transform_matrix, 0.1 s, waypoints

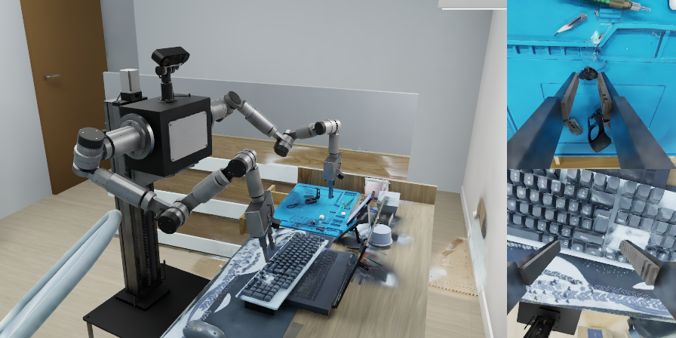R 598 -171 103, 20 6 -98, 27 -96 -1, 67. L 553 476 42, 0 0 -100, 14 -99 0, 21. Base. Camera 1153 -1228 809, -47 81 -34, 87 50 0
right matrix: 0.940 0.274 0.204 0.598 0.267 -0.962 0.064 -0.171 0.214 -0.006 -0.977 0.103; gripper: 0.067
left matrix: 0.990 0.143 0.002 0.553 0.143 -0.990 -0.005 0.476 0.002 0.005 -1.000 0.042; gripper: 0.021
base: 0.000 0.000 0.000

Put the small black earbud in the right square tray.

right matrix: 0.940 0.272 0.204 0.598 0.265 -0.962 0.063 -0.170 0.213 -0.005 -0.977 0.103
left matrix: 0.988 0.152 0.006 0.553 0.152 -0.988 -0.003 0.476 0.005 0.003 -1.000 0.047; gripper: 0.015
